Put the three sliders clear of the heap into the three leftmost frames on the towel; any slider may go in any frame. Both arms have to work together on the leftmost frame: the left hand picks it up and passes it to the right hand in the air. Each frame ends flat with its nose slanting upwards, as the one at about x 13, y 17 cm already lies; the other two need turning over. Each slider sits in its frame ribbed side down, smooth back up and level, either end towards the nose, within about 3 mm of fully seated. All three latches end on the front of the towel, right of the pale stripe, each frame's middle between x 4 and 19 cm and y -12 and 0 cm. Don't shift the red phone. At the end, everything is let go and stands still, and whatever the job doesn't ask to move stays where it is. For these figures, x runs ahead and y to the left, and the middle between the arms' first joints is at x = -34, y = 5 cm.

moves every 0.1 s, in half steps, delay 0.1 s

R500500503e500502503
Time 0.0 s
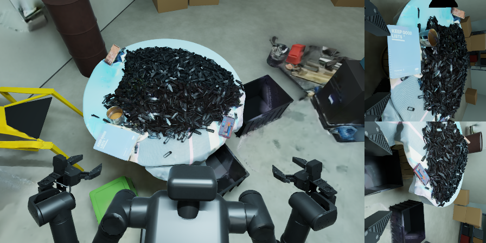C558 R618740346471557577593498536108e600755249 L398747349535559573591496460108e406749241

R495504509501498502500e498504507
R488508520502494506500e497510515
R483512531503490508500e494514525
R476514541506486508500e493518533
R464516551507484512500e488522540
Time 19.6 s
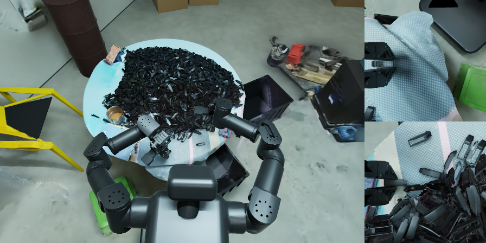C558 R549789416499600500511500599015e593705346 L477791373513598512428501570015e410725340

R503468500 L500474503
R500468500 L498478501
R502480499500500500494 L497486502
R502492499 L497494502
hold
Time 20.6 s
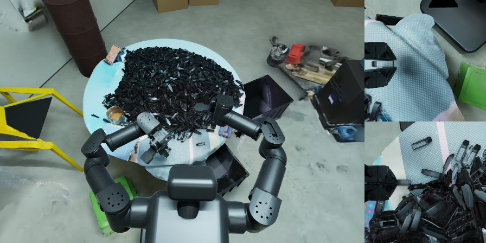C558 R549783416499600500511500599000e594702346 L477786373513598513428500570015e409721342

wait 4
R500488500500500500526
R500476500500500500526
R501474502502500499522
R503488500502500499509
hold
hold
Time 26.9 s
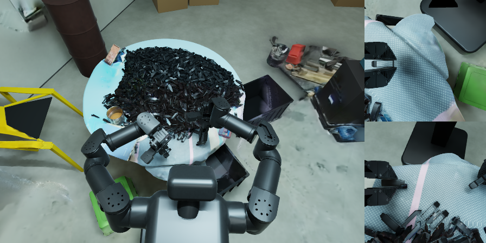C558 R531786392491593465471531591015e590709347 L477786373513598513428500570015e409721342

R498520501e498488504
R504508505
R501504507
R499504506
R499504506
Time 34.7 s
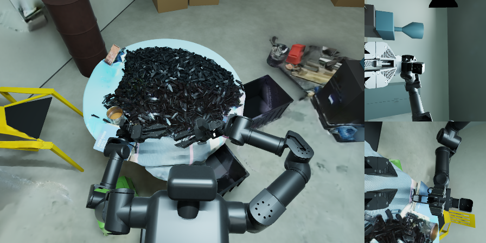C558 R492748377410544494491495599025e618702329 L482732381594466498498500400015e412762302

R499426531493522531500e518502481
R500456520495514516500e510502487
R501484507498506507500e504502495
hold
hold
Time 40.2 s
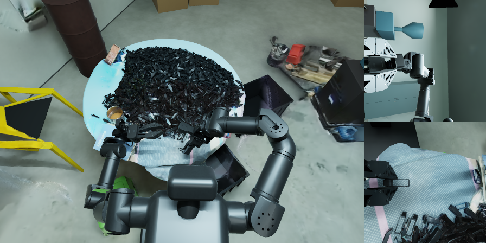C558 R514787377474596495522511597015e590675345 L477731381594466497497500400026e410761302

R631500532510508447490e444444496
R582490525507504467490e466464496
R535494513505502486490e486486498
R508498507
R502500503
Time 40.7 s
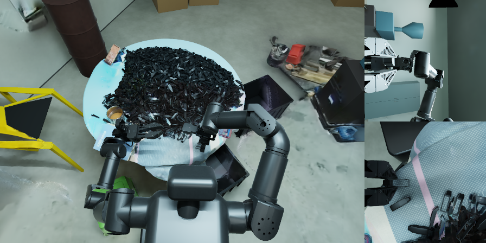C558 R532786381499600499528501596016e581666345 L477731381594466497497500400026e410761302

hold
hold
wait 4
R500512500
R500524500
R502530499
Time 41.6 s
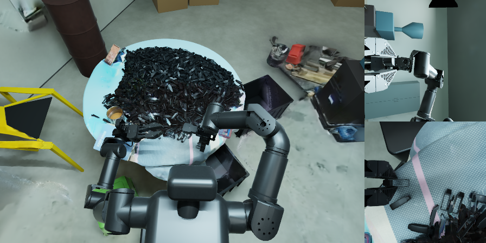C558 R532788382499600500528500596016e581667345 L477731381594466497497500400026e410761302

R500526500
R500524500500502500490
R500522500e506526508
R500516497e509524505
R499510498
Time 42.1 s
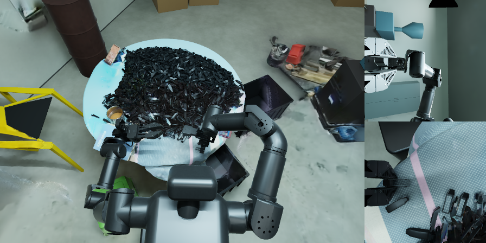C558 R533793382499600500528500596016e581671346 L477731381594466497497500400026e410761302

R500506500
hold
hold
R500502500500500500514
R500500500500500500511
R500488500500500500509
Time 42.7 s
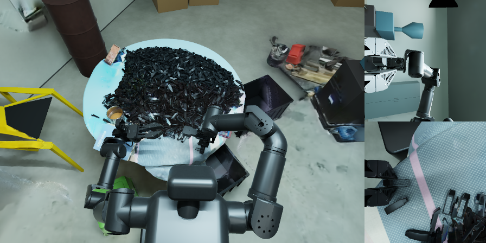C558 R533794382499600500528500596023e582672347 L477731381594466497497500400026e410761302

R500476500e512496496
R498468501e512492493
R494468499
R498472497
R498482497
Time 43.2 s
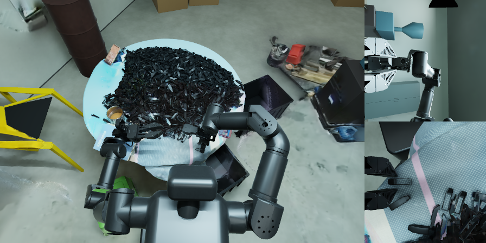C558 R533788382499600501529500596025e583671346 L477731381594466497497500400026e410761302

R498494497
R499498496
R499498496
R499498496
R499498496
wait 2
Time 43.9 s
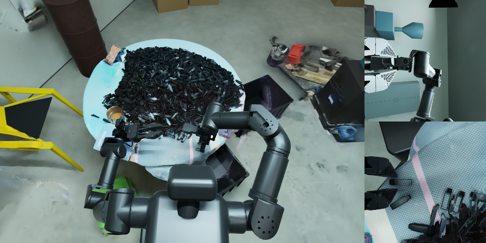C558 R533787382499600500528500596025e586672345 L477731381594466497497500400026e410761302

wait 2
R488502517505500506500e513510500
R464504561517502525500e543536500
R453502612530504542500e576568494
R473492638537510545500e592584482
R500484627535514539500e584578475
R512486584525510526500e557552479
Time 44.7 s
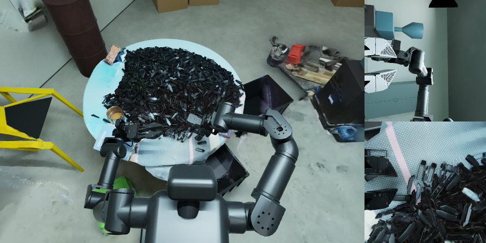C558 R525784409470592526534485593025e598681343 L477731381594466497497500400026e410761302

R511498534510506510500e524524489
R502502506
hold
hold
hold
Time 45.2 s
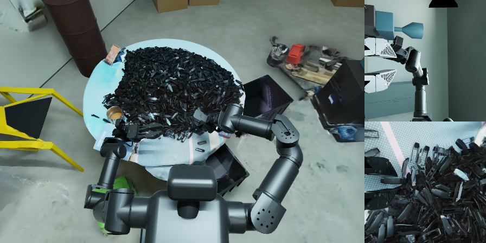C558 R527783413466589531537483591025e603687341 L477731381594466497497500400026e410761302

hold
hold
hold
L509504498501502504500e497498502
L532512493500508513500e495492514
L565528485501518527500e495486529
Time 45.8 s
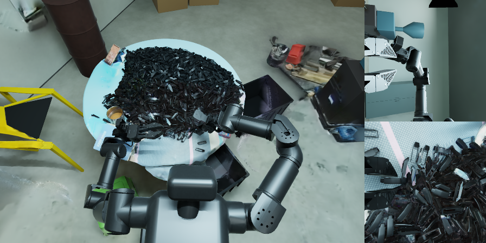C558 R527783413467589531538482591025e603687341 L480733381595470496495499400026e409759304

L587544475501524540500e496478544
L595562469502528552500e493470553
L589584468503528563500e491460563
L570602473506526574500e489450567
L538616483511520580500e488444565
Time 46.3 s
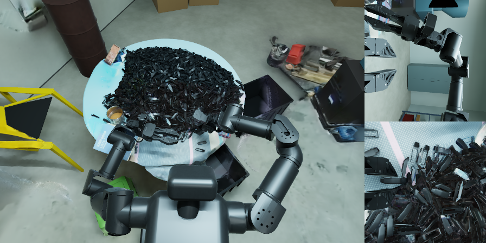C558 R527783413467589531538482591025e603687341 L501753375595520474476492403026e407751316

L502622499515514585500e485438562
L464618518518506585500e483432556
L428604538522498584500e481428550
L399584556525490582500e481428540
L380558570530486575500e480428533
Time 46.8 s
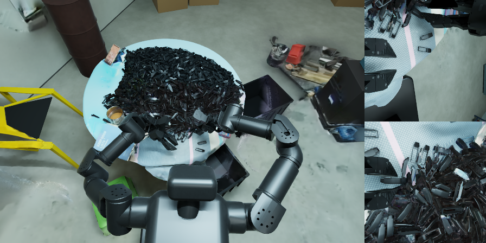C558 R527783413467589531538482591025e603687341 L488782383552584484483491402026e403735329

L374532575532484567500e481432525
L375508574531482557500e482440516
L388492564528482546500e483448511
L406482552524486537500e486456508
L429482540518490526500e491468505
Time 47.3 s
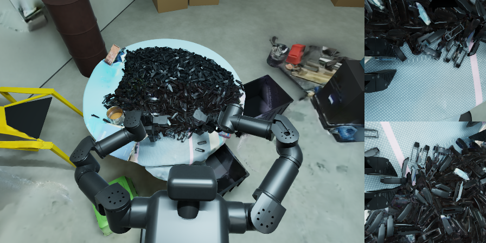C558 R527783413467589531538482591025e603687341 L458785401507599513498513401026e399722333

L458488520511494514500e494482502
L482496506505498506500e497492500
hold
hold
hold
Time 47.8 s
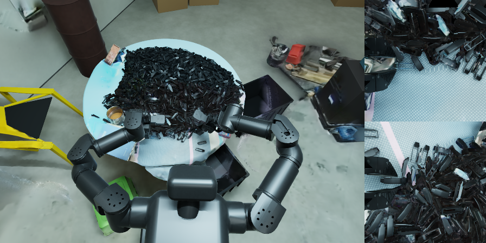C558 R527783413467589531538482591025e603687341 L453783403500598518500518402026e397719334

hold
R500510500500500500496 L501510502500502500495
R500520500 L501522502500502500495
R500524500 L500532497
R502524499 L502534496497504500500
R500524500 L502534496
R500524500 L500534497498504501500
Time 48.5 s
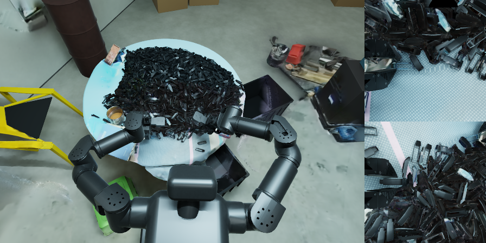C558 R527788413467589531538482591022e603689342 L452789404500598519498519402022e398720333

R502522499 L502530496
R503514500 L500518497
R501506502 L502508499
hold
R500498500
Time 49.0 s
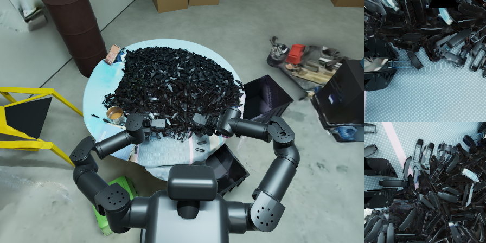C558 R527791413467589531538483591022e602691342 L453793403500598518496518402022e398722333

hold
R500500500
R501500502500500500478 L500502500499500498478
R501498502500500500478 L500500500499500498479
R500490500500500500485 L499488498500500500485
R500480500500500500486 L499476498500500500485
R500474500500500500486 L498468501502500499485
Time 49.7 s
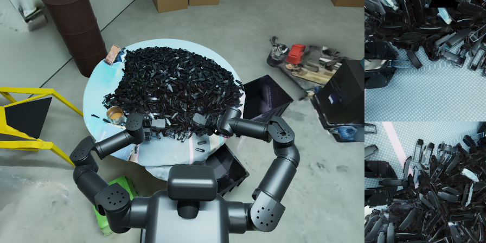C558 R527790413467589531538482591015e602690342 L453792403500598517496517402016e398721333

R498472501 L498466501
R497474500 L500466500
R497472500 L500466503
R498472497 L498466504
R499478498 L497470502
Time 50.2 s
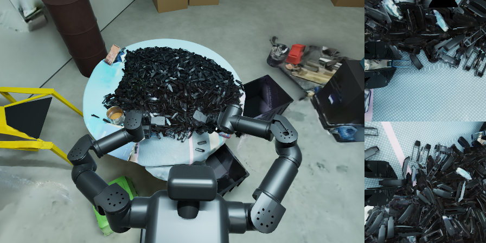C558 R527784413467589531538482591015e603687341 L453784403501598518496518402016e397719333

R499488498 L498482501
R499496498 L498492501
R498498497
R498498497
R498498497
R498498497
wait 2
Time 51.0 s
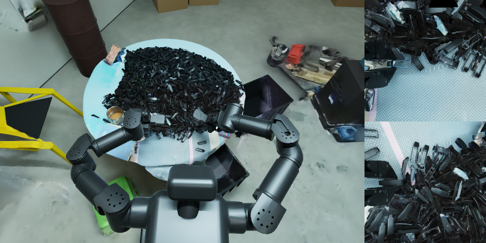C558 R527782413467589531538482591015e604687340 L453782403501598518496518402016e397718333

hold
R501504482494498499490e503504498
R505512435479496496490e512512493
R516518387464492495490e520522490
R522512362455492494490e525526486
R528502377459494493490e523526487
R516496417475496497490e515518491
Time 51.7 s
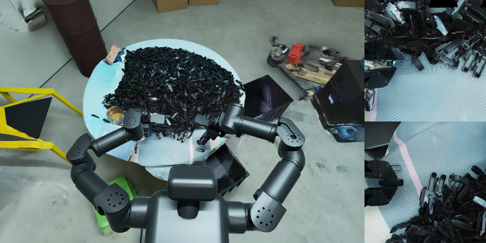C558 R532784386471596501532509594015e607690339 L453782403501598518496518402016e397717333

R508500468490498500490e508508494
R501502492
hold
hold
hold
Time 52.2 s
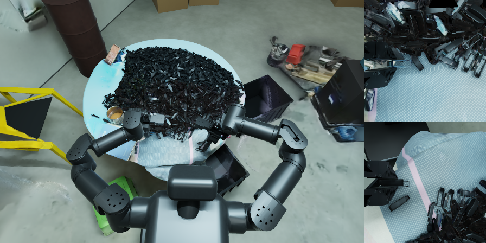C558 R533784382471596496531513594015e608691338 L453782403501598518496518402016e397717333

R490504503
R478506507
R478506507
R491516505
R497526502
R500522500
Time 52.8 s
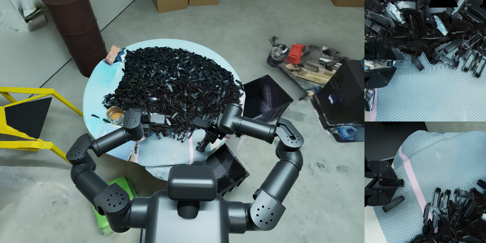C558 R529787383471596496531514594015e606692340 L453782403501598518496518402016e397717333

R500514500
R499506506
R501506507
R501504507
R502504506
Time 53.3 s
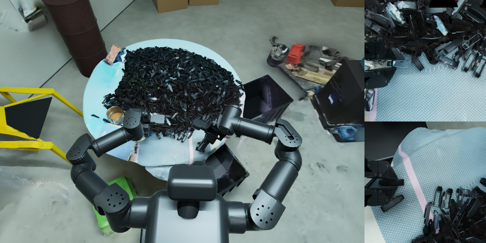C558 R530788384471596496531513594015e606694340 L453782403501598518496518402016e397717333

R501502504503500498490
R500502503508498497490
R498504501515496496490
R498504501518496497490
R498504497519496495490
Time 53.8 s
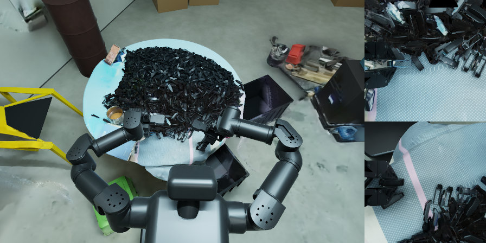C558 R530789385474596504530504595015e607694339 L453782403501598518496518402016e397717333

R496502498519496495490
R496502495519496495490
R496504495520498497490
R495504494518498497490
R494502495514496499490
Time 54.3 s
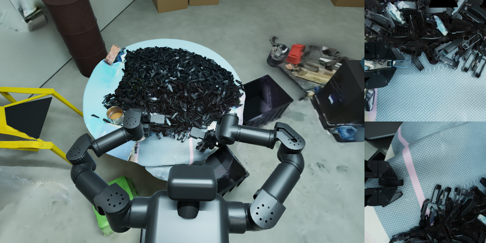C558 R529790385477595521528486595015e609696337 L453782403501598518496518402016e397717333

R490500497508498501490
R493502501
R491504502505500509490
R492502503507500515490
R500506497500500510490
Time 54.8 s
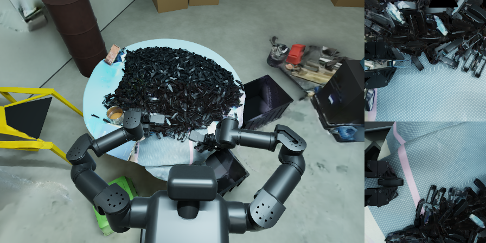C558 R527789385471592527528481594015e611697336 L453782403501598518496518402016e397717333

R498506497
R494504499
R494504499
R496500501501500502514
R497498502501500502512
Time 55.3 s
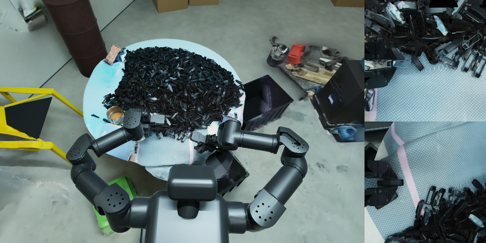C558 R526790385470592526528483595016e613698334 L453782403501598518496518402016e397717333

R499488498502500499509
R498476497
R496466501
R497466502
R498470501
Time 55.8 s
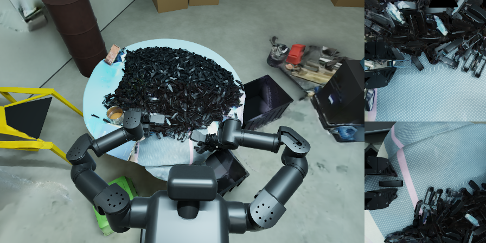C558 R526785384470592525527483595025e613697334 L453782403501598518496518402016e397717333

R500482503
R500492503
hold
R500498503
R501498504
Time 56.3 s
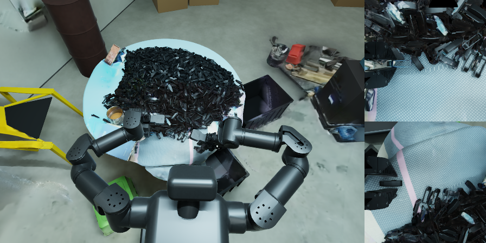C558 R526783384470592526528482594025e613695334 L453782403501598518496518402016e397718333

R501498504
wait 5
L509504495496502498490e504502502
L532512483490506490490e508512504
L566520464481510479490e515526503
L595524444471514466490e521542501
L620518430464518454490e527554499
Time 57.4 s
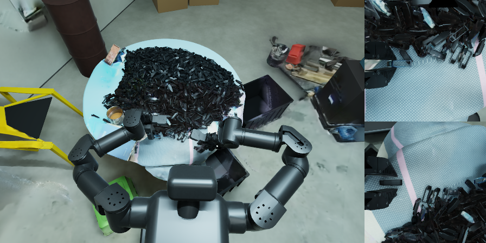C558 R526783384470592526528482594025e613695334 L465785396516599505491506401016e400723333

L634502421461520444490e531564494
L639480415460518435490e536572487
L634452419460516425490e536578477
L617424432462512415490e538582468
L587402453464504409490e537584456
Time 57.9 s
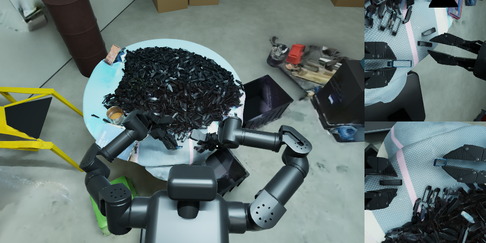C558 R526783384470592526528482594025e613695334 L499774375568566467469484406016e408739329

L549390475469496408490e535580447
L509390498473488410490e533576441
L472402519478480416490e532568437
L442422533481474424490e528558435
L421444536484470434490e523548439
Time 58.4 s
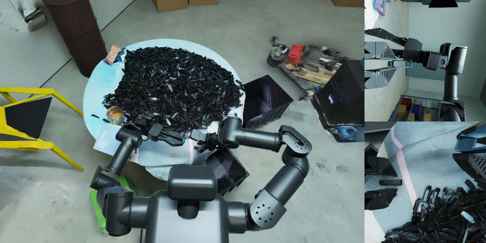C558 R526783384470592526528482594025e613695334 L500746375594489469468491406016e416756317

L418468531490470447490e518538445
L430484524493476462490e512526457
L455496514496486478490e509516475
L482500506497494492490e504508489
hold
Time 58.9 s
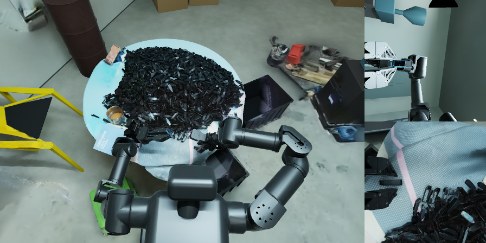C558 R526783384470592526528482594025e613695334 L486741380591461486481493402016e419763308

hold
hold
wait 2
R489490499499500506500e505498496
R460466498501500517500e508490494
R425432492502498532500e513482487
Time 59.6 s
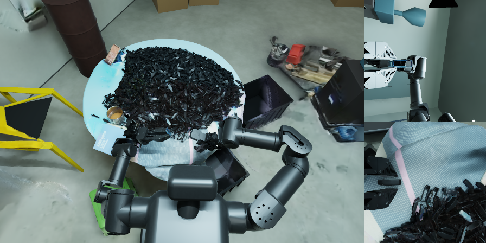C558 R522780384465590527529483594025e614694333 L486741380591460486482493402016e419763308

R401400490504498545500e518474484
R392370488503498553500e521470478
R396350487503498556500e520468477
R408342486503498553500e520470477
R428352485504498548500e517476479
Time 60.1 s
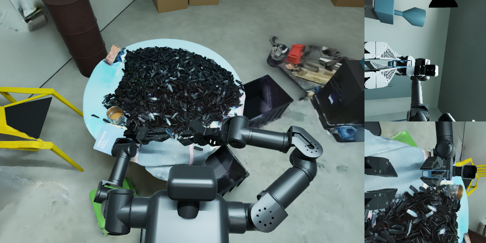C558 R496746382429564529533494594025e618688329 L486741380591460486482493402016e419763308

R450378488504498538500e514482482
R474424490503500523500e510488487
R491472492499500508500e504494495
R499498496
hold
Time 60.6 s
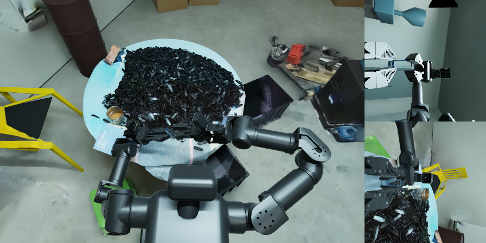C558 R489729380418549530533498594025e620685327 L486741380591460486482493402016e419763308

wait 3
R490506503
R481510505
R479514506
R482514509
R483514508
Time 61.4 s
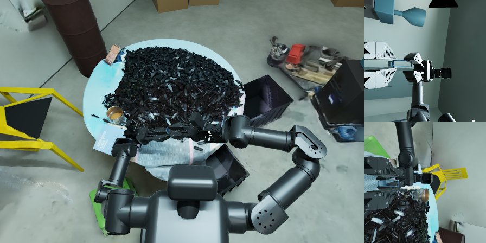C558 R485731381418549529533499594025e618685329 L486741380591460486482493402016e419763308

R485512507
R491508505 Le484492502
R497504502 Le482492503
hold
hold
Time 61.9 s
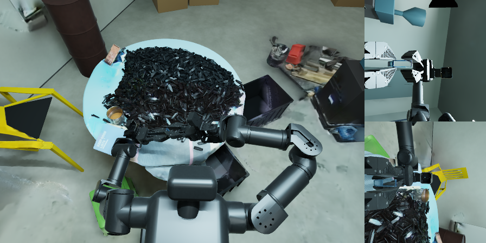C558 R483732382418549529533499594025e616686331 L486741380591461486482493402016e417763308

hold
R501502502498500501475
R501502502498500501475
R502502499500500500482
R502500499500500500485 Le487492503
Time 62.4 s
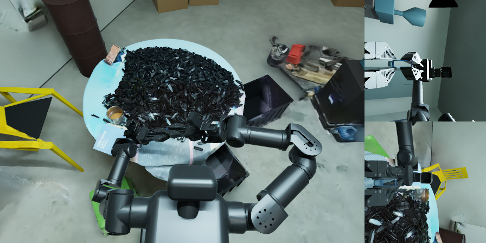C558 R483732382418549529533499594015e616686331 L486741380591460486482493402016e417762308

R500500500500500500485 L500500500500500500514e485492504
R500500500500500500485 L500500500500500500511
R506498498 L494502502500500500509
R510496497 L490506500
R509492495 L488506501
